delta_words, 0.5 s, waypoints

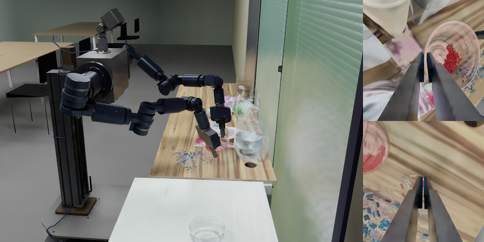R 172 818 1735, 33 94 13, 40 -2 -92, 3. L 232 789 1925, 9 89 -44, -58 -32 -75, 5. Camera 854, 0 34 94, 100 0 0

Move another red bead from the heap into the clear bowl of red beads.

R right 10 up 60 away 55 tipaway 5 tipright 15 close 2 L tipaway 1 close 5
